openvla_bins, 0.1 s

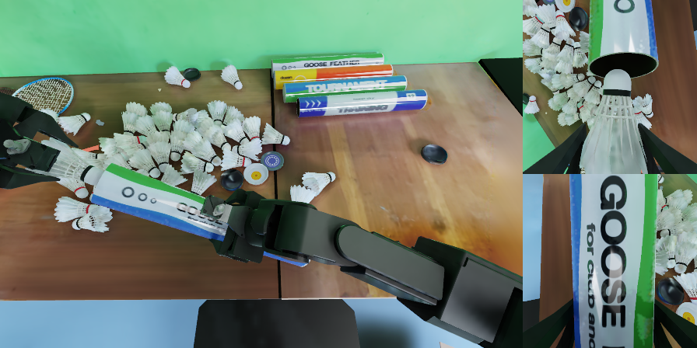R -74 91 431, -74 7 67, 25 -90 37, 63. L -294 -21 337, 17 27 95, -33 92 -20, 51. Base. Camera 562, -3 -52 -85

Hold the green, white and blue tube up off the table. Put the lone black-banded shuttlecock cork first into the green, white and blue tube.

128 128 128 128 128 128 122 130 130 129 129 126 128 125 128 128 128
